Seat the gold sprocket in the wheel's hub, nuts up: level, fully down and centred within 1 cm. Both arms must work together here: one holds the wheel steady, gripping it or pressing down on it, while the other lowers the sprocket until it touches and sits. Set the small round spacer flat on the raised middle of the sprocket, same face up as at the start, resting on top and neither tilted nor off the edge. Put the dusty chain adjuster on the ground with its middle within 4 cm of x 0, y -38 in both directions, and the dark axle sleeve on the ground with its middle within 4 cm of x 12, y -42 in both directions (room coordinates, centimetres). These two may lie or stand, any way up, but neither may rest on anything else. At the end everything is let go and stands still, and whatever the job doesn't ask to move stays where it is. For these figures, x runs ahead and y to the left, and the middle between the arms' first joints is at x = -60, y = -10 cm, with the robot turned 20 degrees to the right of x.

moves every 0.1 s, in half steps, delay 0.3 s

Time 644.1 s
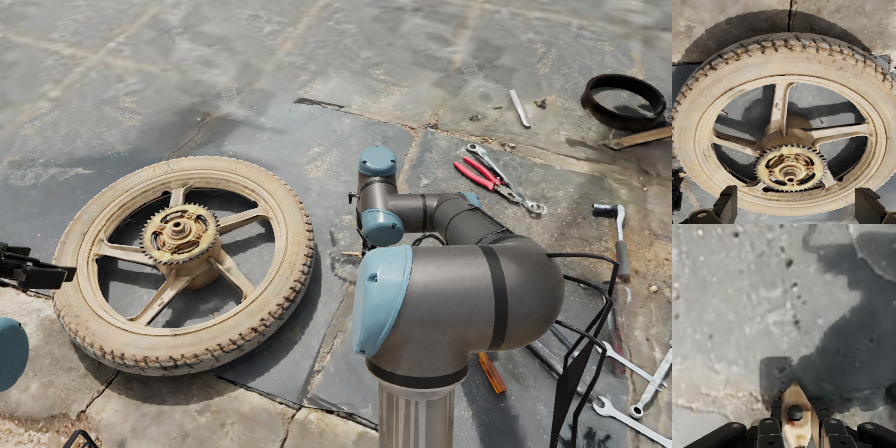C551 R522741422500600499480499402026 L390655357522582552408500539087

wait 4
R499496502502500501525
R500496500502500501525
R500496500500500500525
R500498500500500500525
R500480500500500500523
R501462498500500500506
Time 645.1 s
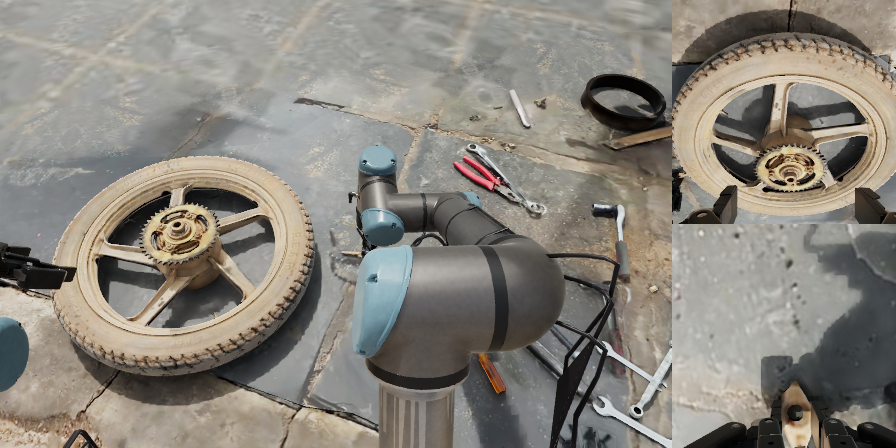C551 R522740422500600500480500402027 L390655357522582552408500539087

R515420499500502500494
R529384496500504500494
R582392491500520500494
R631410485500536500490
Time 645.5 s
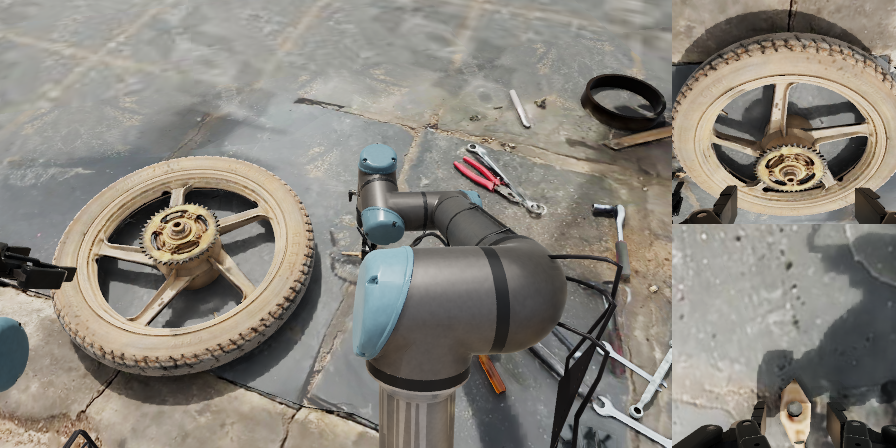C551 R522738422500600500480500402051 L390655357522582552408500539087

R673444479500554500500
R702472474498568499500
R716490471498580499500
R725500470498588499500
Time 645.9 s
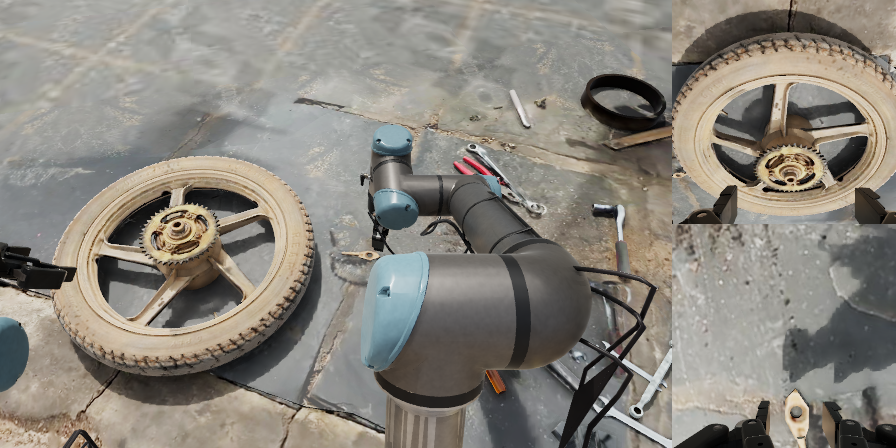C551 R531725422500600501474500403045 L390655357522582552408500539087

R729506471500594500500
R729508471500598500500
R729508471500598500500
R730508469500596500500
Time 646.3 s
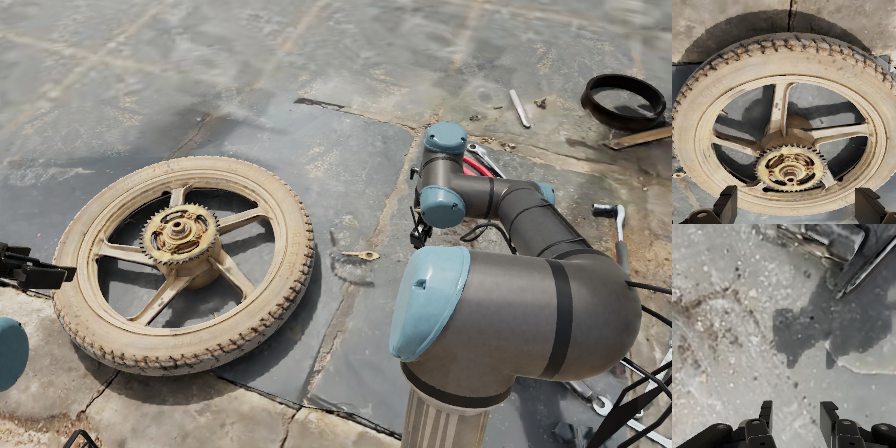C551 R556723419500600500445500416041 L390655357522582552408500539087

R725508470500590500500
R721508470500584500500
R698508475500568500500
R676510477498556499500
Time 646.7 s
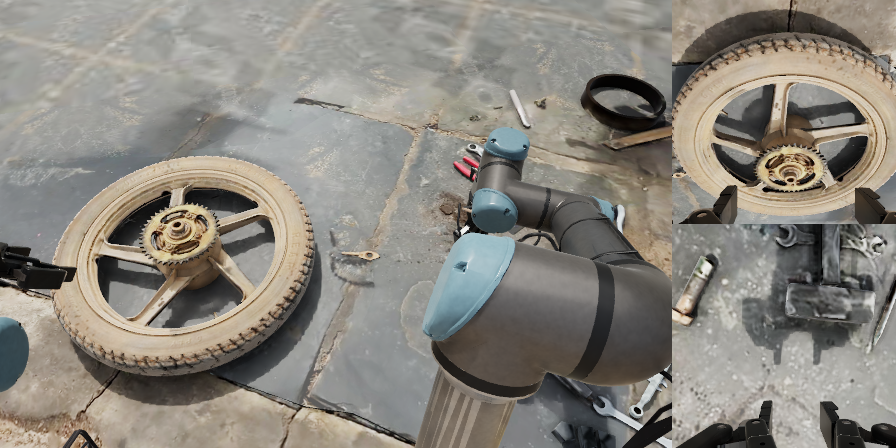C551 R583723416500600500417500445041 L390655357522582552408500539087

R638510481497540501500
R605510484497528501500
R570508489497518501500
R541508493499510502500
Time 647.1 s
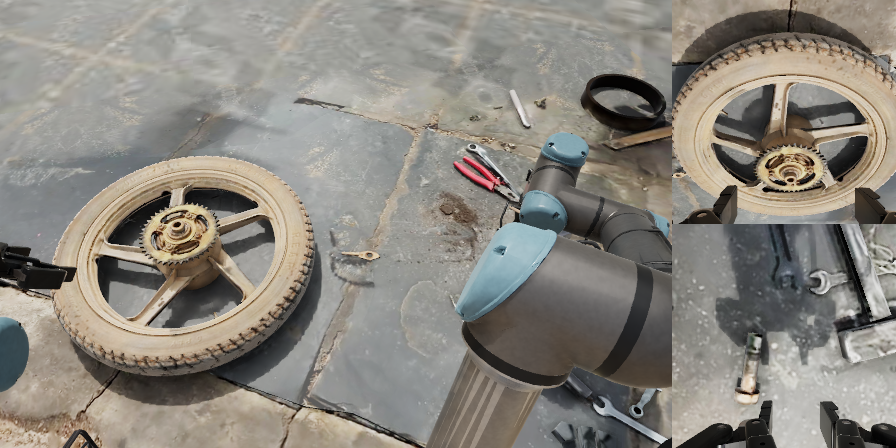C551 R608723413500600501404501472041 L390655357522582552408500539087

R522506497
R511506498
R504506499
R503506499
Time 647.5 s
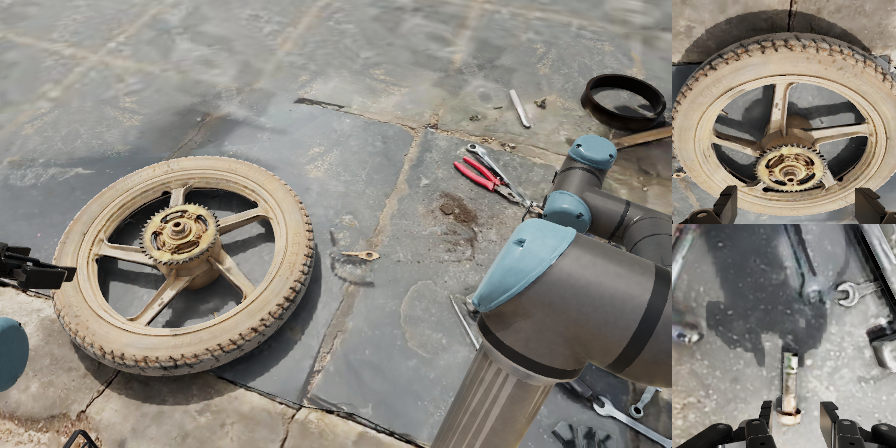C551 R618724411500600500402500481041 L390655357522582552408500539087

R500506500
R500504500
hold
hold
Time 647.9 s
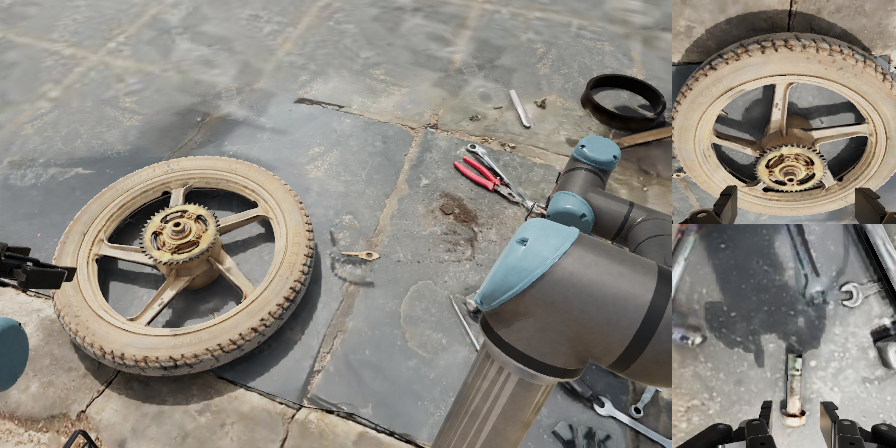C551 R619724411500600500402500482041 L390655357522582552408500539087

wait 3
R498520499501502498500
R498540499501504498500
R498556499501506498500
R498568499500506500500
R498568499
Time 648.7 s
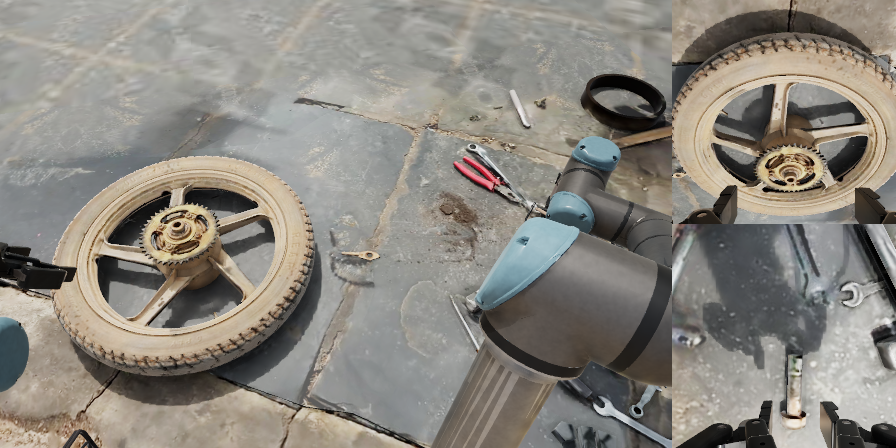C551 R619725411500600500402500482041 L390655357522582552408500539087

R498564499
R498558499
R498552499
R500538500
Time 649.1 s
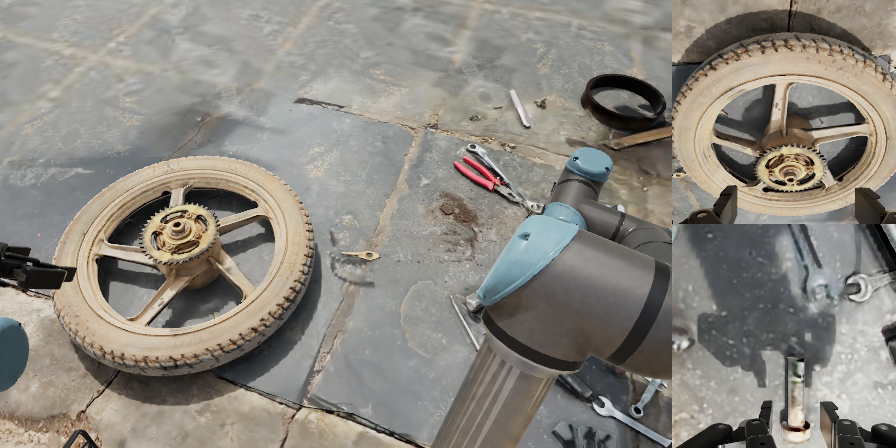C551 R619732411500600500401500484041 L390655357522582552408500539087

R500524500
R500514500
R500508500
R500504500
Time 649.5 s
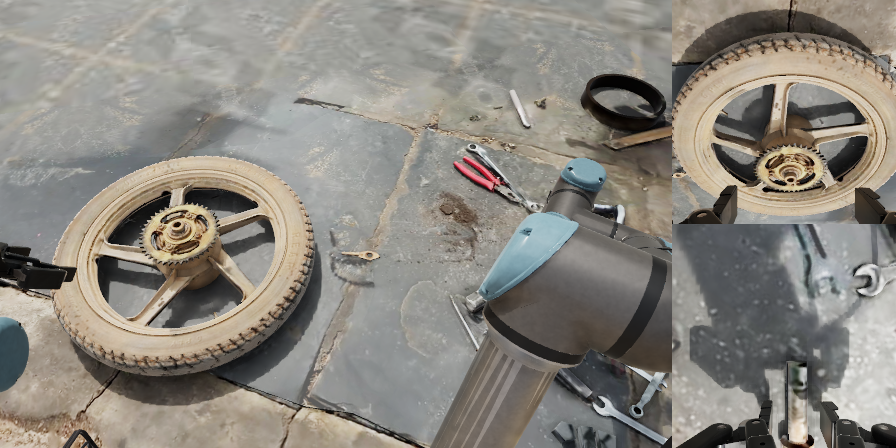C551 R619738411500600500401500485041 L390655357522582552408500539087

hold
hold
hold
hold
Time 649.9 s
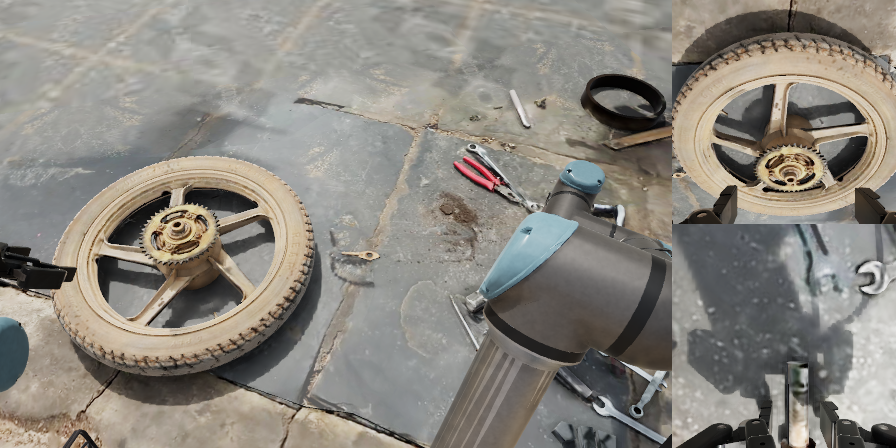C551 R619739411500600500401500485041 L390655357522582552408500539087

R501502498500500500460
R501502498500500500460
R501502498500500500460
hold
R500502500500500500471
R500502500498500499475
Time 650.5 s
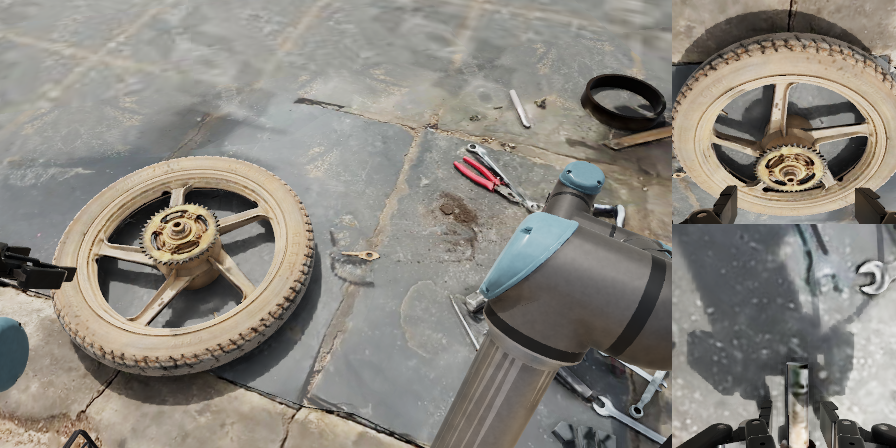C551 R619740411500600500401500485035 L390655357522582552408500539087

R498482499498500499475
R498462499498500499475
R485422505
R474382514
R428384536
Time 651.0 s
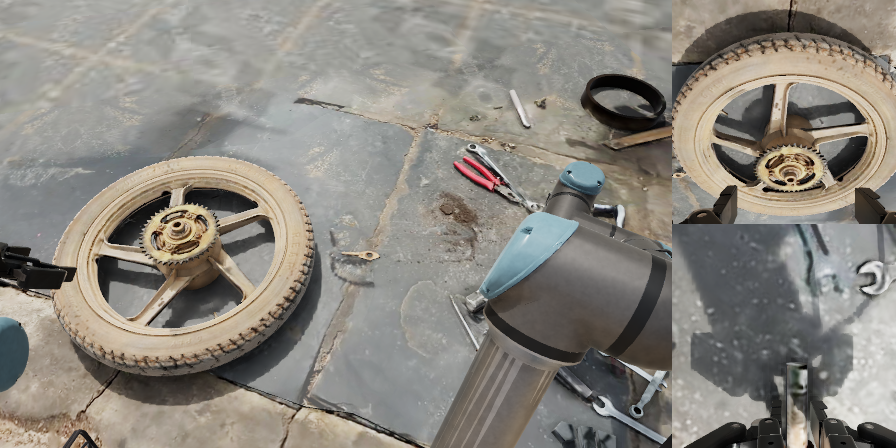C551 R619740411500600500401500485026 L390655357522582552408500539087

R385398555
R346428570
R319454580
R303472587
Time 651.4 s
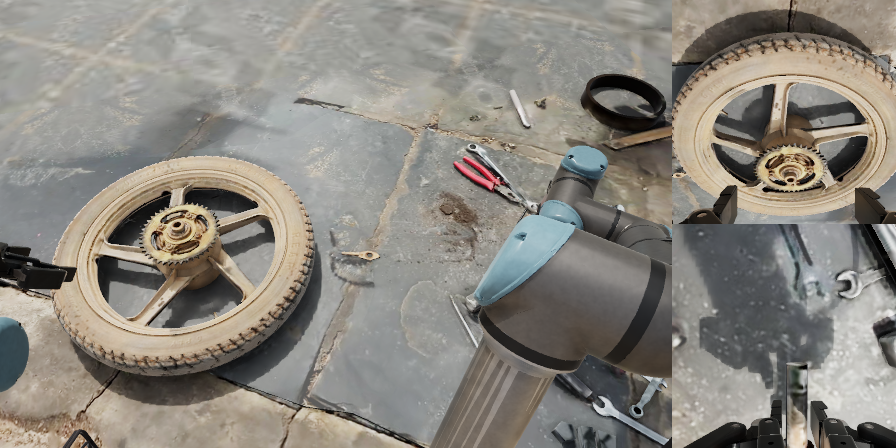C551 R615730412500600499401499485026 L390655357522582552408500539087

R296484589
R294492590
R291496591
R291496591
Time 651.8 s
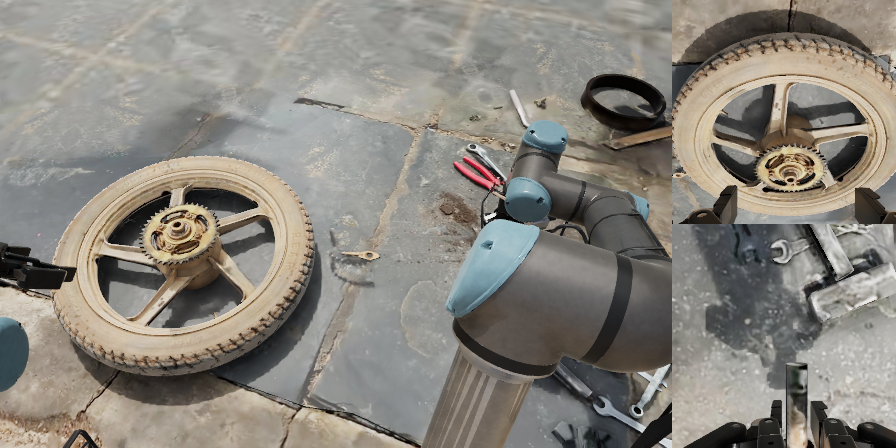C551 R595723422500600500401500485026 L390655357522582552408500539087

R290498591
R290498591
R290498591
R290498589
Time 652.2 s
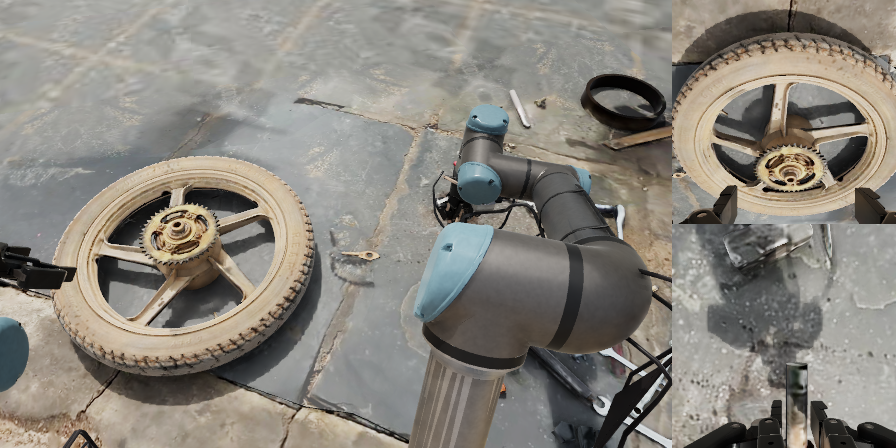C551 R571722433500600500401500485026 L390655357522582552408500539087

R290500589
R310526581
R330550571
R374574551
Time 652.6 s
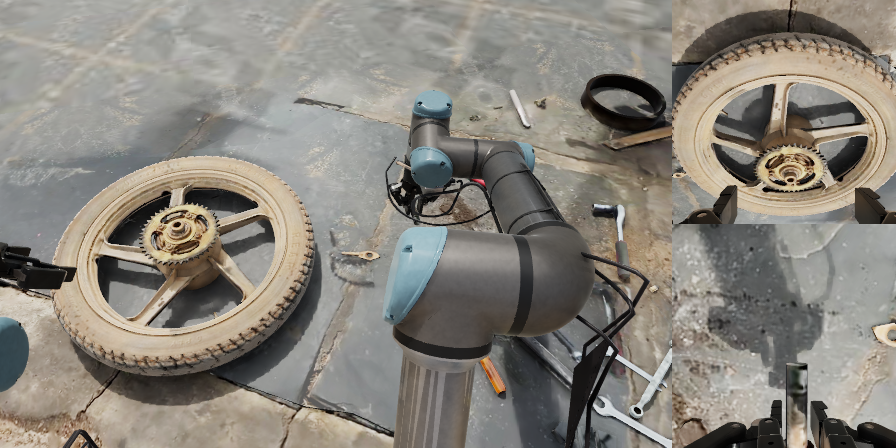C551 R546722444500600500401500485026 L390655357522582552408500539087

R413588535
R446582519
R471570511
R483556507
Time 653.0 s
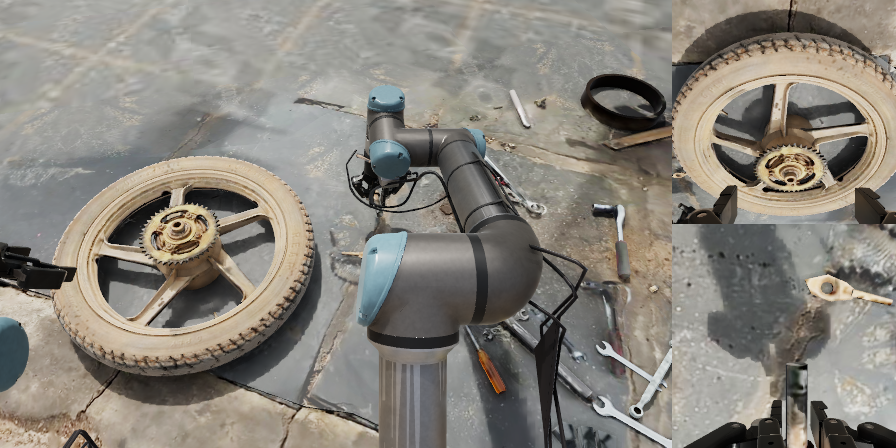C551 R526728452500600499401500485026 L390655357522582552408500539087

R490544503
R494532500
R496520501
R496510501
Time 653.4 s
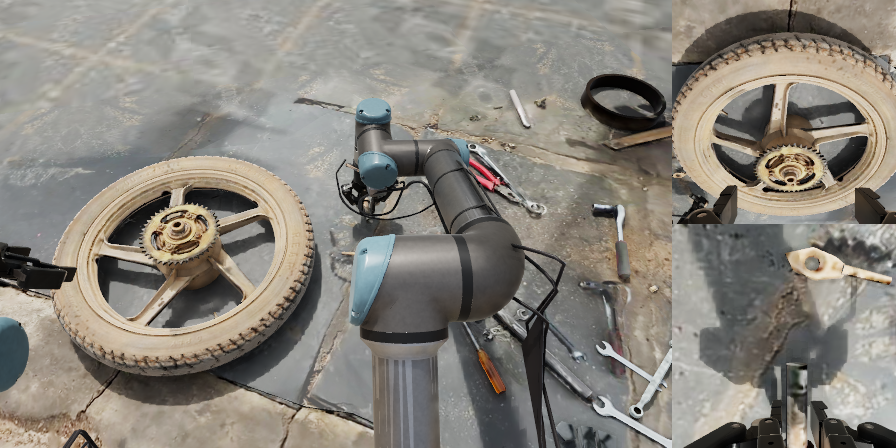C551 R521736454500600500401500485026 L390655357522582552408500539087

R496506501
R496502499
hold
hold
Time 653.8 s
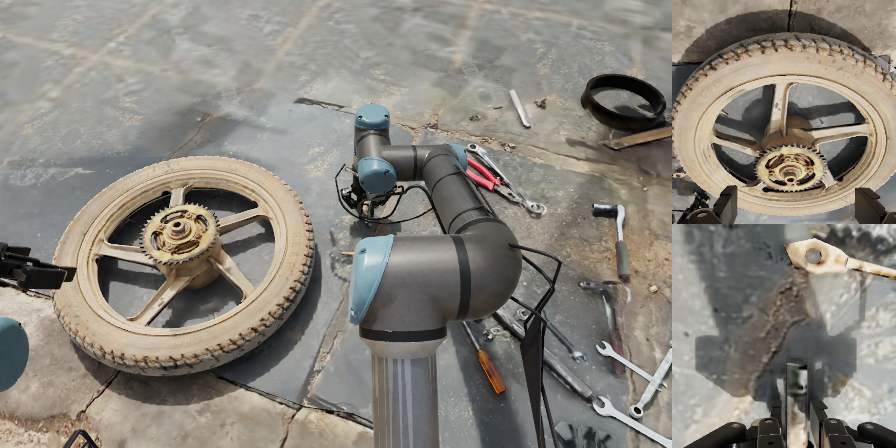C551 R521740454500600500401500485026 L390655357522582552408500539087

R498500499500500500519
R498500499500500500519
R498498499500500500519
R501498498500500500519
R500478500500500500517
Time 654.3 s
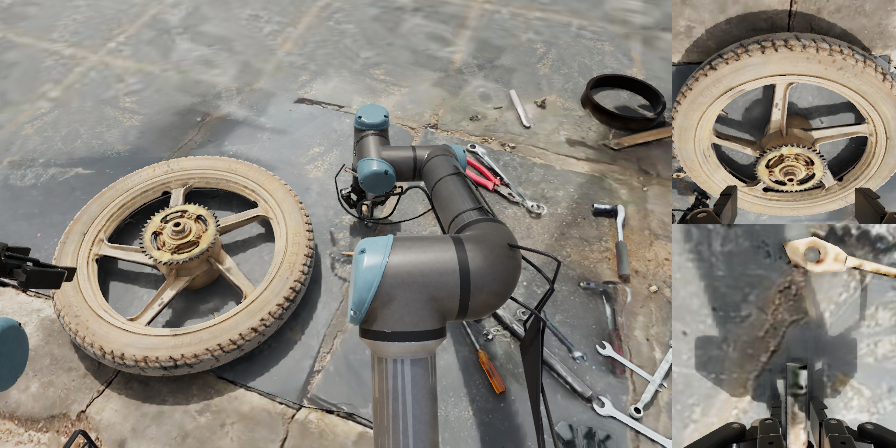C551 R521740455500600500401500485026 L390655357522582552408500539087

R500458500
R499414496
R499370496
R495338477502500501540
